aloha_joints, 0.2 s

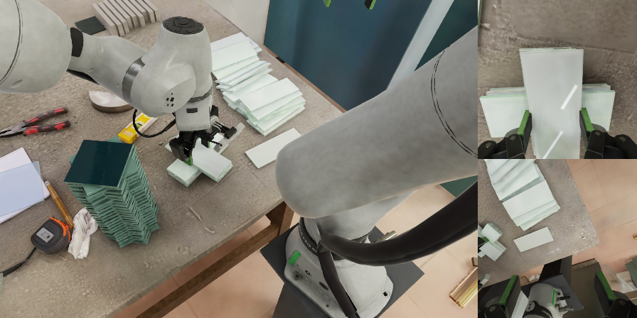R joints -13 -25 -30 -134 -5 107 -11, 299 -587 322, 2 15 -99, -44 -89 -15, 91. L joints -27 40 -31 -105 30 135 89, 354 -224 38, 0 3 -100, -31 95 3, 61. Camera -122 -1 710, 48 -35 -80, -59 -81 1
[-0.477, 0.701, -0.549, -1.827, 0.516, 2.358, 1.551, 0.68, -0.234, -0.432, -0.527, -2.338, -0.081, 1.873, -0.197, 1.00]

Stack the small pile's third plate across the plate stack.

[-0.470, 0.713, -0.551, -1.823, 0.518, 2.387, 1.565, 0.23, -0.234, -0.432, -0.527, -2.338, -0.081, 1.873, -0.197, 1.00]
